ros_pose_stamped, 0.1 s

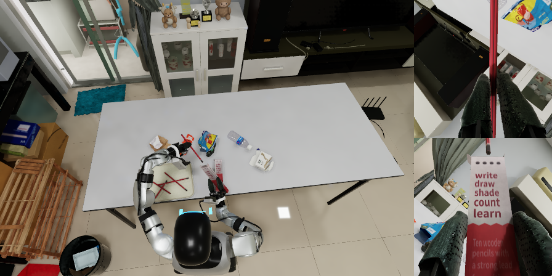R 317 -58 151, 85 22 47, -17 -73 66, 42. L 427 61 317, 64 -62 -46, 21 72 -66, 5. Camera -101 -13 1185, 54 -2 -84, -3 -100 0
right_pose: {position: {x: 0.3173, y: -0.0584, z: 0.1515}, orientation: {x: 0.439, y: 0.267, z: 0.820, w: 0.250}}
right_gripper: {position: 0.0417}
left_pose: {position: {x: 0.4266, y: 0.0611, z: 0.3169}, orientation: {x: -0.034, y: 0.855, z: -0.374, w: 0.358}}
left_gripper: {position: 0.0054}

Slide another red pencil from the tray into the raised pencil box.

right_pose: {position: {x: 0.3173, y: -0.0584, z: 0.1514}, orientation: {x: 0.439, y: 0.268, z: 0.820, w: 0.250}}
right_gripper: {position: 0.0000}
left_pose: {position: {x: 0.4184, y: 0.0629, z: 0.3092}, orientation: {x: -0.037, y: 0.853, z: -0.372, w: 0.364}}
left_gripper: {position: 0.0000}
